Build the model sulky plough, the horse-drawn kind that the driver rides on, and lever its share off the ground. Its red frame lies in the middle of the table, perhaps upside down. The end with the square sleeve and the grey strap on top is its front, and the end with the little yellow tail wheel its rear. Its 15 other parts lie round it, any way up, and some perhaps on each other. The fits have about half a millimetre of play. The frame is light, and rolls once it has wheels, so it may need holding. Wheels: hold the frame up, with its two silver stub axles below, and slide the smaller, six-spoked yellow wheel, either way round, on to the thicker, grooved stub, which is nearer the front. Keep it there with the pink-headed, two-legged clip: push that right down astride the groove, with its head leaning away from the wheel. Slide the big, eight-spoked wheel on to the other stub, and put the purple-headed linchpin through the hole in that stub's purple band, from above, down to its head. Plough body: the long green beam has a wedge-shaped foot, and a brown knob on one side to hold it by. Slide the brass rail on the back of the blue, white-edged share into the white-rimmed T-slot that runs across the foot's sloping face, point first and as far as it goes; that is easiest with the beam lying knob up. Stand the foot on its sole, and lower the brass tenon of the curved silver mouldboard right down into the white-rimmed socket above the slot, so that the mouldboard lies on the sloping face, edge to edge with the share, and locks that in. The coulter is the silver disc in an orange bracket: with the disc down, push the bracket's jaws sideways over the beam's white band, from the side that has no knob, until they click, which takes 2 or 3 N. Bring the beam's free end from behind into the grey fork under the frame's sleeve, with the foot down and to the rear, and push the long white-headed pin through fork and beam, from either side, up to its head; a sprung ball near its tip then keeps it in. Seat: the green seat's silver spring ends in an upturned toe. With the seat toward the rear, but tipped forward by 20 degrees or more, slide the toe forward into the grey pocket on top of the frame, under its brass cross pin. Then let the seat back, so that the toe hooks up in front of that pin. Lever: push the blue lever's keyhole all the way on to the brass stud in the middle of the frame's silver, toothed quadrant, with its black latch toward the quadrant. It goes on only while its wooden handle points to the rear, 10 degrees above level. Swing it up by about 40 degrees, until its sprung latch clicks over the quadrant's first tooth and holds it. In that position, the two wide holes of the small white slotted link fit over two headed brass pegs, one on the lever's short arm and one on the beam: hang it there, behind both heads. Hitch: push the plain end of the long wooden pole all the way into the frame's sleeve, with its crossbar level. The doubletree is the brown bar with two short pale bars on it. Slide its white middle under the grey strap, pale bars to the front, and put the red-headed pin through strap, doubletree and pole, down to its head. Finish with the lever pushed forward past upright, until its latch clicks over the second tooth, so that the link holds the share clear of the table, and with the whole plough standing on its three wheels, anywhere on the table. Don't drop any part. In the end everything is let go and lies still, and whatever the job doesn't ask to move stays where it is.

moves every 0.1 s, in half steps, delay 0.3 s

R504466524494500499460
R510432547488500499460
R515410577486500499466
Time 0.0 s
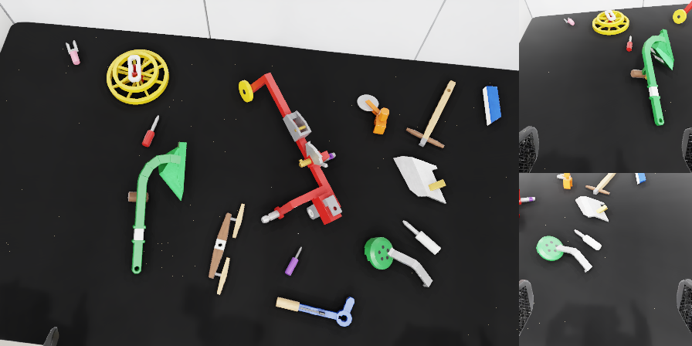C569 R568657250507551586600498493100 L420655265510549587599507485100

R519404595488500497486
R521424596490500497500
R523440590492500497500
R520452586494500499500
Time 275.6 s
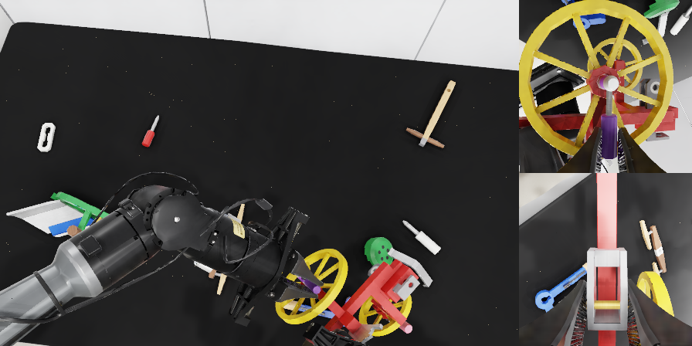C569 R512665257457586528433449554023 L512656275572567479550471581010

L497516508
L497516508
L499510506
L500506504
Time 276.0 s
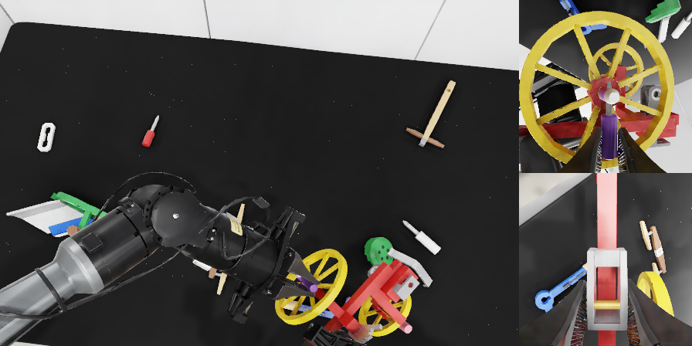C569 R512665257457586528433449554023 L512658276572566479551472581010

L500502502
hold
L500502502500500502514
L500502502502500502510
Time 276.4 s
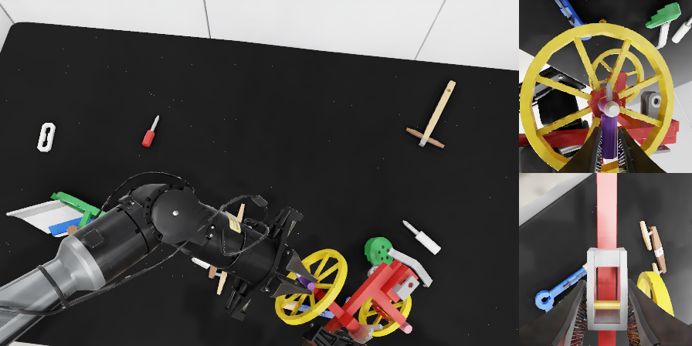C569 R512665257457586528433449554023 L511660277572566478551472581010

L500500502500498500507
hold
hold
hold
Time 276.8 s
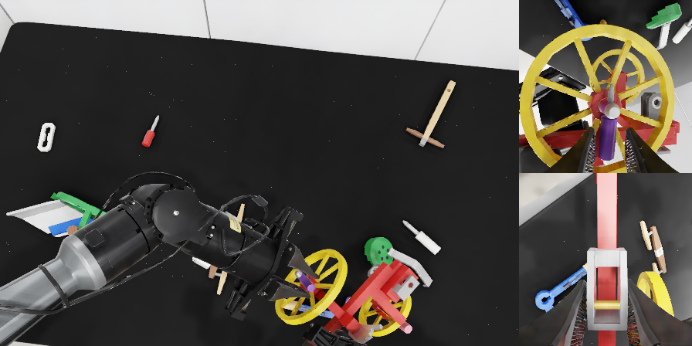C569 R512665257457586528433449554023 L511660277571566478551472581020

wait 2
L492492501
L484486503
L471474507
L461462508
L468468501
L484478496
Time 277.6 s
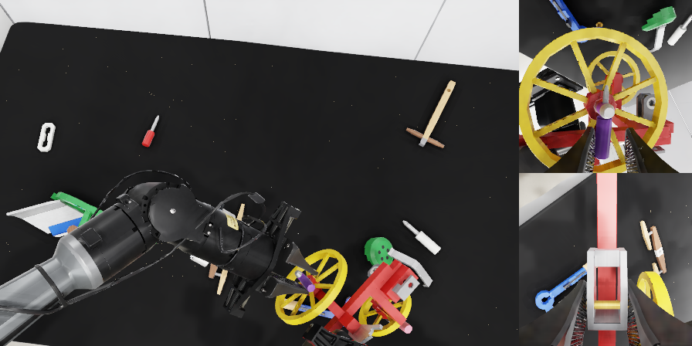C569 R512665257457586528433449554023 L510659278572566480549471582020

L493486495
L497488492
L499488494
L499488494
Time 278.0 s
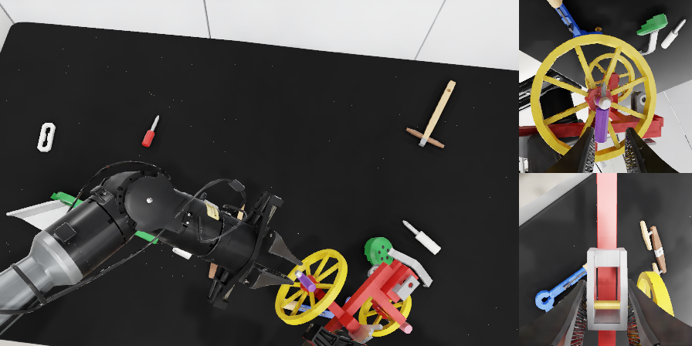C569 R512665257457586528433449554023 L506656280572567481548472583020

L500490496
L500494496
hold
hold
